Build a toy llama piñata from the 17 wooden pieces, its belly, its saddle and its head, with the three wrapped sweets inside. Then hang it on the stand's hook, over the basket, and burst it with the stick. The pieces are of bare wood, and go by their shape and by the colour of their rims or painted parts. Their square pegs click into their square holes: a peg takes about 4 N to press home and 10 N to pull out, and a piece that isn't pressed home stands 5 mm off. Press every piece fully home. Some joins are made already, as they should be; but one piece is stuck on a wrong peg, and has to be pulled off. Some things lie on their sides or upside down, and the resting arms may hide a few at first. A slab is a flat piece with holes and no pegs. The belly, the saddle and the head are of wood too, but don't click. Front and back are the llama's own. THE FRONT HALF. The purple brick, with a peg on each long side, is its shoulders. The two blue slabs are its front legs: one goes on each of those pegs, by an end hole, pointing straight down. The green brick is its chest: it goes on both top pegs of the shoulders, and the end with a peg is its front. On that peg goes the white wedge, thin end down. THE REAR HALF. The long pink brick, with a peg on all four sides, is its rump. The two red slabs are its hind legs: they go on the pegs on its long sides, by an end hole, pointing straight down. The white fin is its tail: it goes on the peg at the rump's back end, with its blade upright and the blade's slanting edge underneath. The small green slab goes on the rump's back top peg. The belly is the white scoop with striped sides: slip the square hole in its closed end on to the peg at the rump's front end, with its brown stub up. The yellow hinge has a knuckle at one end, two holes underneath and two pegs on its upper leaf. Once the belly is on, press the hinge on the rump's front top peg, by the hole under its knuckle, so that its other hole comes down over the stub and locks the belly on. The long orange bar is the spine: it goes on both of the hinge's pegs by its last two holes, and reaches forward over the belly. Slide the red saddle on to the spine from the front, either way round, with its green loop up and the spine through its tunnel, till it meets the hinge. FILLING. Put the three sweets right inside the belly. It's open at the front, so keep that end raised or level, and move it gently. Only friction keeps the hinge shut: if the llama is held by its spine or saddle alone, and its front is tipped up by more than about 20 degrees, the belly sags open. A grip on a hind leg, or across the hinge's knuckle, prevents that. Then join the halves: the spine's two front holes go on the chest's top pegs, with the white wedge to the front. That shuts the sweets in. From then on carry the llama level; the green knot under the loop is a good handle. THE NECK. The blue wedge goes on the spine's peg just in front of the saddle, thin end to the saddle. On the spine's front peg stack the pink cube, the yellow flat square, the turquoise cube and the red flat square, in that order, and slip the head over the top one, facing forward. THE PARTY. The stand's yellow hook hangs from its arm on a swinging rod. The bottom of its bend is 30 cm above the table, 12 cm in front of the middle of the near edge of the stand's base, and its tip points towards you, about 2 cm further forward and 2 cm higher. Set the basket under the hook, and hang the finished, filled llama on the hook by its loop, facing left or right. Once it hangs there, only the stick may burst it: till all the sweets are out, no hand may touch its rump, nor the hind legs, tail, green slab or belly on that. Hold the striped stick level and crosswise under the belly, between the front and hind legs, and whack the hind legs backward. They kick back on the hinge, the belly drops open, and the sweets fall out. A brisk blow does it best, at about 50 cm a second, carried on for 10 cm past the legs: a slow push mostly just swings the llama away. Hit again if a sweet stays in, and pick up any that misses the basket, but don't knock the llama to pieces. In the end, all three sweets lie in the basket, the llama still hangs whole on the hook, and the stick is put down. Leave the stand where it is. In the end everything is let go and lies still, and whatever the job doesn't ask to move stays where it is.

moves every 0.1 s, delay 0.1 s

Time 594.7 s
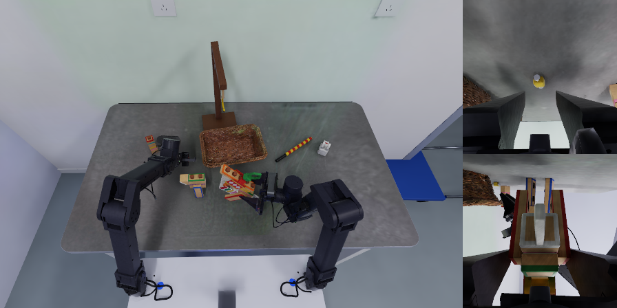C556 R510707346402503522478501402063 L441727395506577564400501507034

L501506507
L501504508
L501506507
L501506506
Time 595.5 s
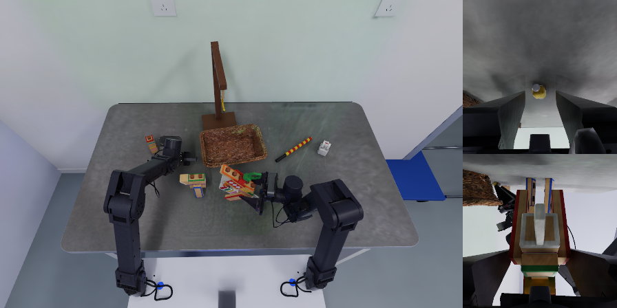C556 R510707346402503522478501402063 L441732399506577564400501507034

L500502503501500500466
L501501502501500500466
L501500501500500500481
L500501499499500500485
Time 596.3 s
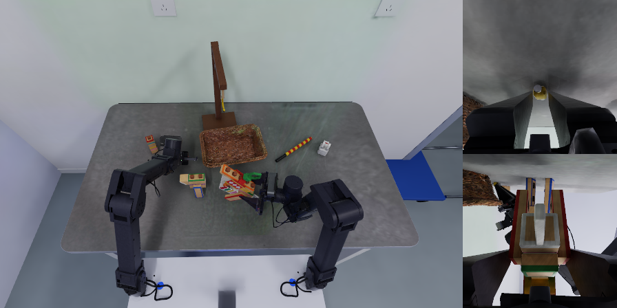C556 R510707346402503522478501402063 L441732400506576564400501508016

hold
hold
hold
hold
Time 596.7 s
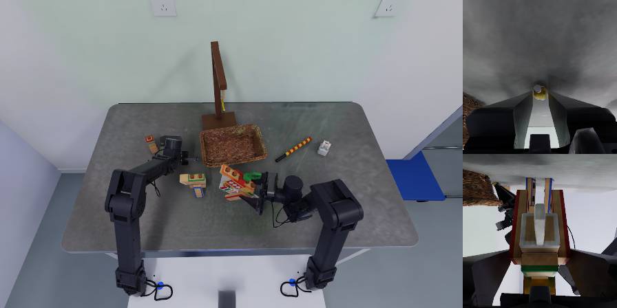C556 R510707346402503522478501402063 L441732400505576564400501508016

hold
L501488499499501500490
L503474499499503500490
L511467495497510501490
L518468492496516502490
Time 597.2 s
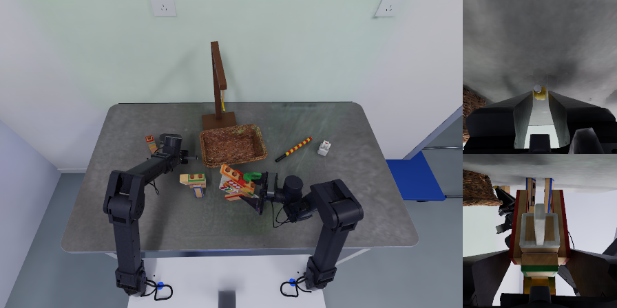C556 R510707346402503522478501402063 L442727400506577563400499510016

L523478487495520503490
L523485484494521504490
L523484484495522503490
L523482483496522502490
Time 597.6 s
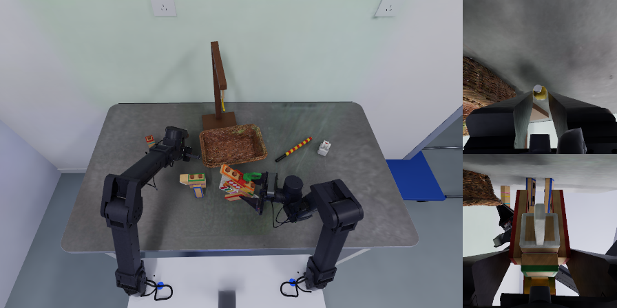C556 R510707346402503522478501402063 L449719397517581556406497533016

L522480482496522502490
L522480480496522501490
L522481478497523500490
L521481477497523500490
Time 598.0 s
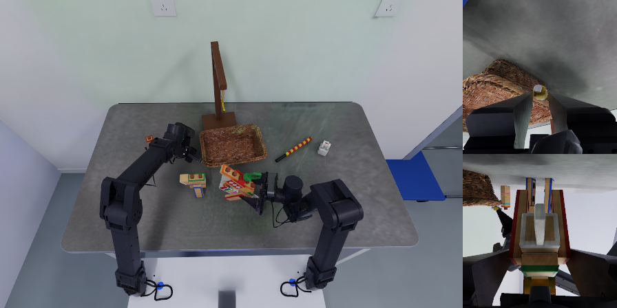C556 R510707346402503522478501402063 L457712392529584546418497557016

L522481476498523500490
L521481475498523499490
L520481474498523498490
L520481472499522497490
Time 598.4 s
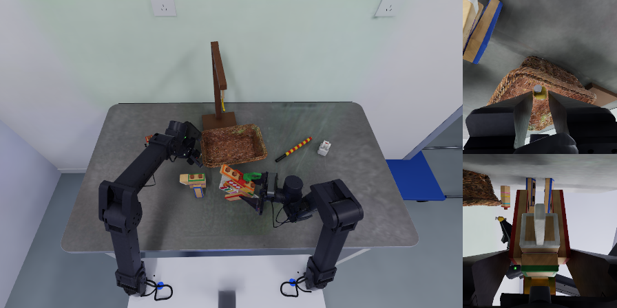C556 R510707346402503522478501402063 L464706385539585535437498577016

L520481471499522496490
L520481471499523496490
L518482471500523495490
L518483469500523494490
